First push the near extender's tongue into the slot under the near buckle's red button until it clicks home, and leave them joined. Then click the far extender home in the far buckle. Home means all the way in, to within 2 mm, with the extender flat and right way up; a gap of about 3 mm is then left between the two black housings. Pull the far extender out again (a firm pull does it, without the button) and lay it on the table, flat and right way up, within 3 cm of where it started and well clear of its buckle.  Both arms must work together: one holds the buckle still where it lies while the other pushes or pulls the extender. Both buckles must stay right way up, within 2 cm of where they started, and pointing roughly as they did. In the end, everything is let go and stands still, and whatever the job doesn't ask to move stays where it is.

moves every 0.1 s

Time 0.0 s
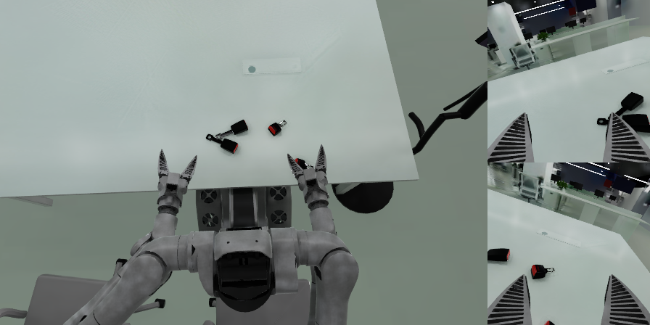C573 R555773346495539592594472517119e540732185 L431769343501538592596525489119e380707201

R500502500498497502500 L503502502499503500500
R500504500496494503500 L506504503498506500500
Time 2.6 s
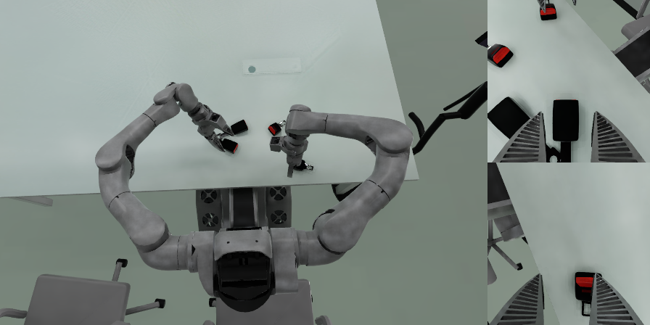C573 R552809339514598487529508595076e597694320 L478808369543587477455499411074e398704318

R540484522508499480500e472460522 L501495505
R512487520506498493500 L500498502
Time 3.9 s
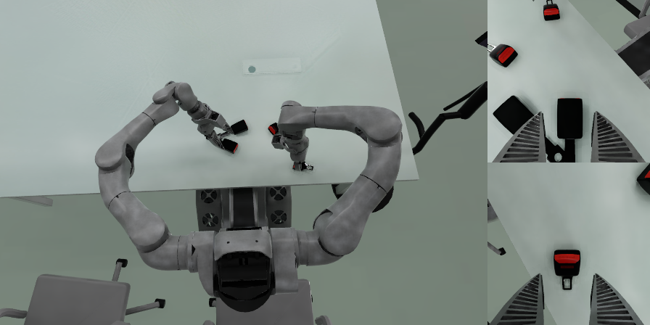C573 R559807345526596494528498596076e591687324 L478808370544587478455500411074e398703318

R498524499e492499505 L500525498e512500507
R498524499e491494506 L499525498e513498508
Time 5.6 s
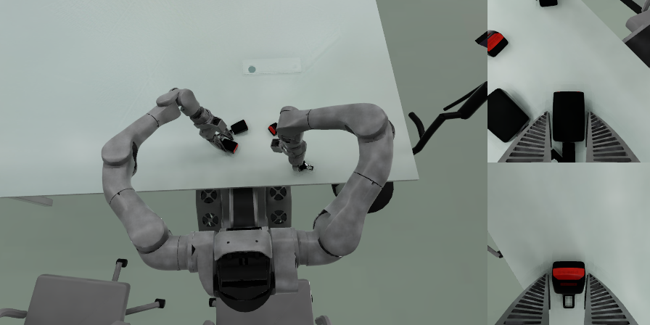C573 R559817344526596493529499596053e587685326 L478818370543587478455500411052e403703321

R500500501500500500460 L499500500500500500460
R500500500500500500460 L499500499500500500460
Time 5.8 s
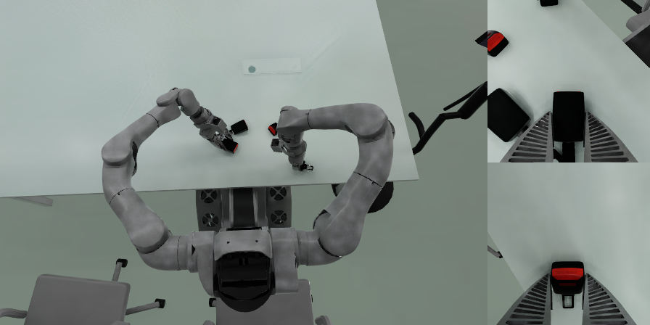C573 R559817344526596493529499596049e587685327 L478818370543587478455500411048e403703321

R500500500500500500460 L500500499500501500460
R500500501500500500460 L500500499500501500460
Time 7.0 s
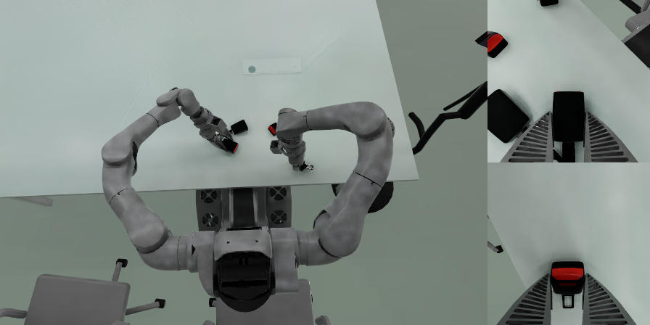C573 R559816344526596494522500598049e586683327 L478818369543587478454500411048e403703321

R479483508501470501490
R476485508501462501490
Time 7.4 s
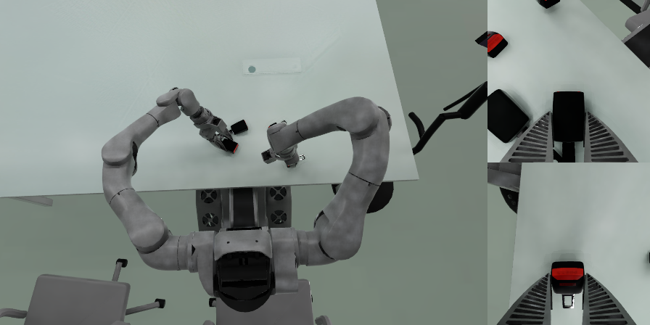C573 R548811349524597511464498593049e578669328 L478818369543587478454500411048e403703321

R472497503499456500490
R473497503499456499490
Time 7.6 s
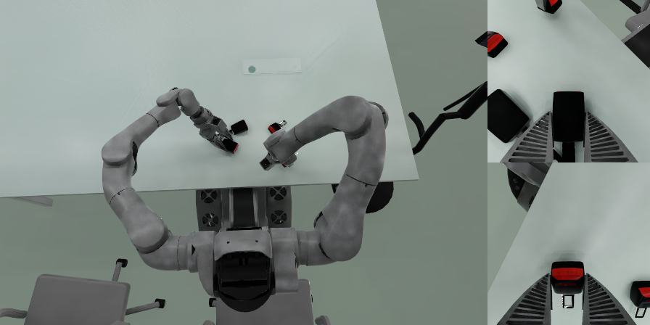C573 R541810351519597518436498577049e574664327 L478818369543587478454500411048e403703321

R473497503500457499490e485478496
R474498503500457500490e488480495
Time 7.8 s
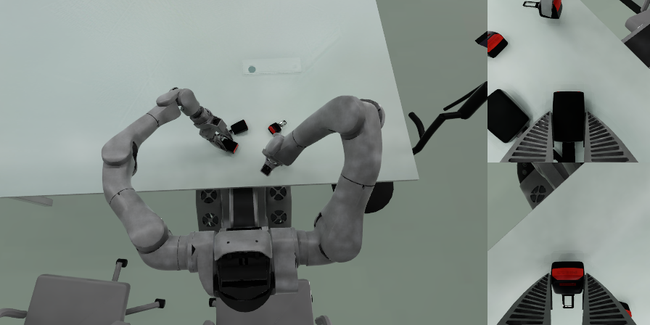C573 R535810352513596524415498553049e570660326 L478818369543587478454500411048e403703321

R475499501499457500490
R473498502499457499490
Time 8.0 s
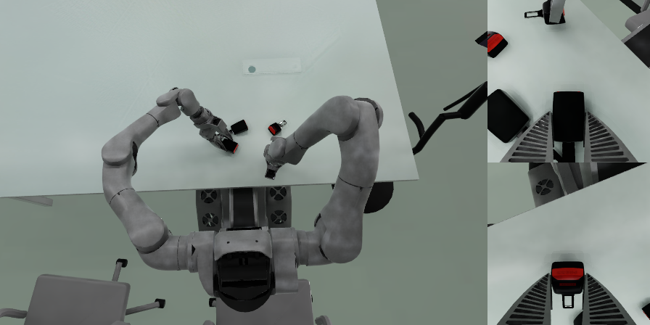C573 R531810353507596526405498531049e568656325 L478818369543587478454500411048e403703321

R473498503500457499490
R475498506500457500490e488486495
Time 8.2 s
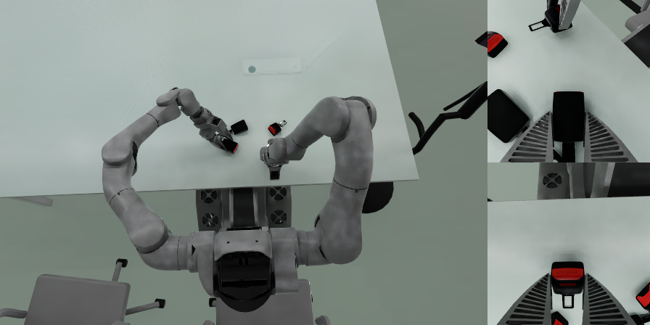C573 R522810353496596526400498491049e563652324 L478818369543587478454500411048e403703321

R476499506500457500490e491491496
R476500506500458500490
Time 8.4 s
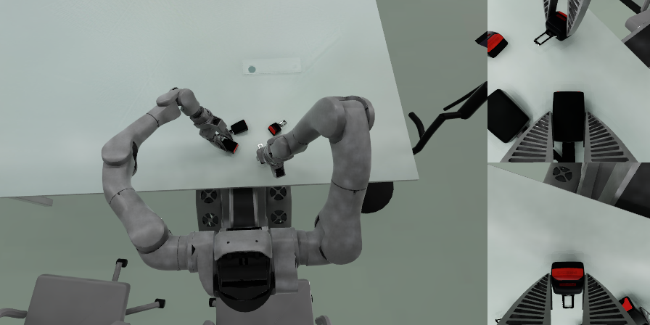C573 R516810354488596524408498460049e561650323 L478818369543587478454500411048e403703321

R476502505500459499490
R476503506500459499490
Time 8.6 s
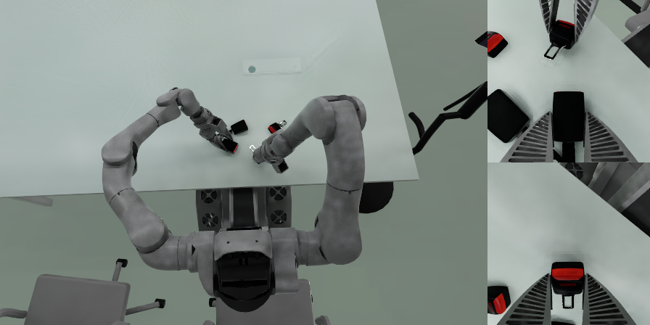C573 R511810354483596521420498440049e558649323 L478818369543587478454500411048e403703321

R479506506500465499490e497511507
R483510505500472499490e504517510
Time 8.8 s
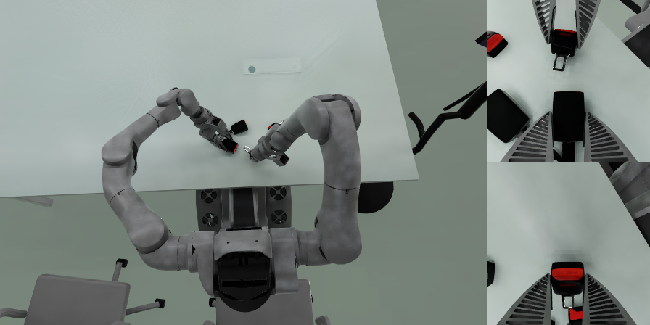C573 R507811356479596516440500420049e556651324 L478818369543587478454500411048e403703321

R484510502499483501490
R488509502499491501490
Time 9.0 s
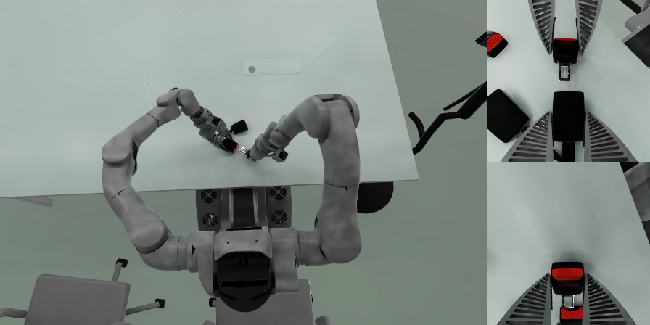C573 R503814357476596512452499412049e556654326 L478818369543587478454500411048e403703321

R492507500499496500490
R495504499e511511504
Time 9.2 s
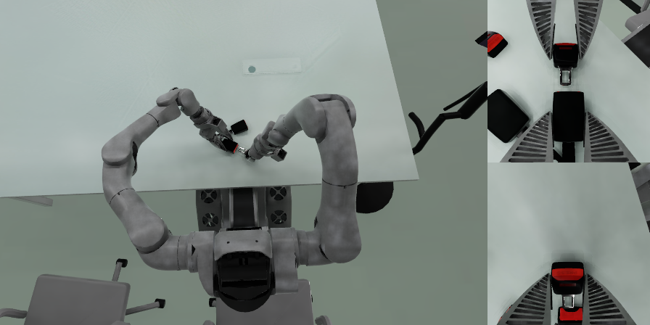C573 R502815357476596512454500411049e555655327 L478818369543587478454500411048e403703321

R496502498e513508503
hold
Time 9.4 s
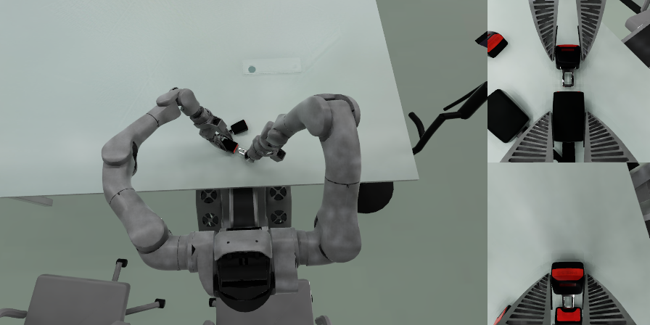C573 R501815356476596511455499411049e558657328 L478818369543587478454500411048e403703321

hold
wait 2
R497500500500501500490
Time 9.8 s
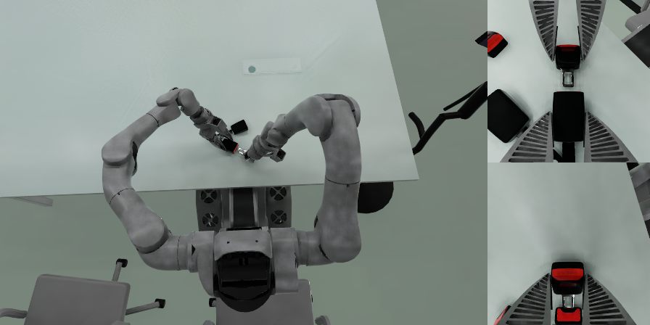C573 R501815357476596511454499411049e558658328 L478818369543587478454500411048e403703321

R496501501500502500490
R494501502
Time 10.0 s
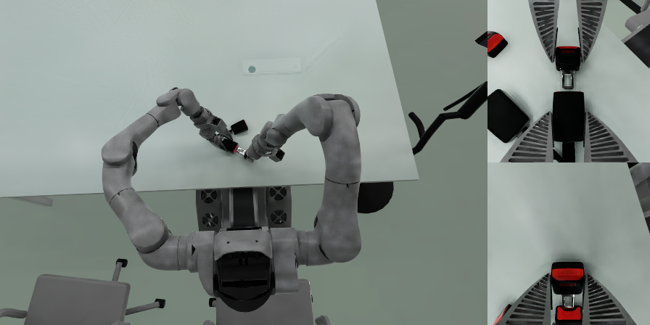C573 R500815357476596511453499412049e558658328 L478818369543587478454500411048e403703321

R494501502e508508503
R492501503e509510503
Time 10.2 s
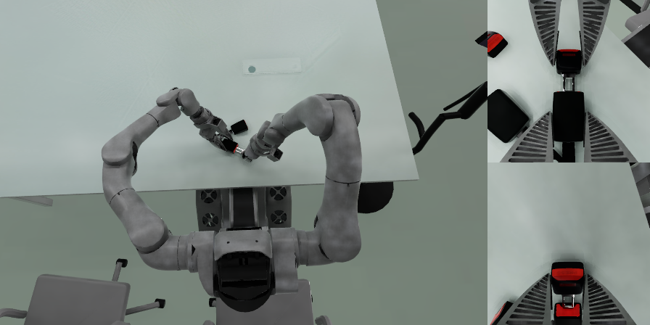C573 R498815357476596512453499412049e558659328 L478818369543587478454500411048e403703321

R492501505
R490500506
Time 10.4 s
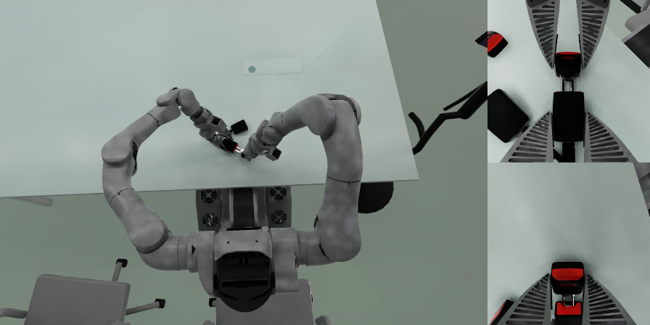C573 R497816359476596512453499412049e559661329 L478818369543587478454500411048e403703321

R489500506
R489500504
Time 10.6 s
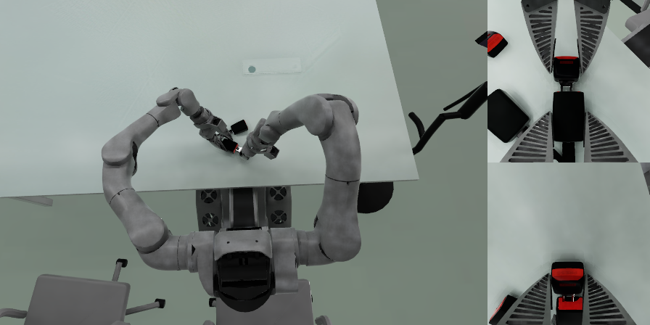C573 R495815360477596512453500412049e558662329 L478818369543587478454500411048e403703321

R489500503e501507503
R491501502e502508503
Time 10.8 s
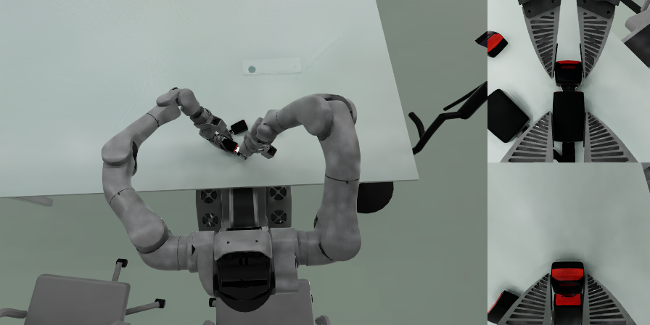C573 R492815361476596511453499412049e557663330 L478818369543587478454500411048e403703321

R494501503
R494501503
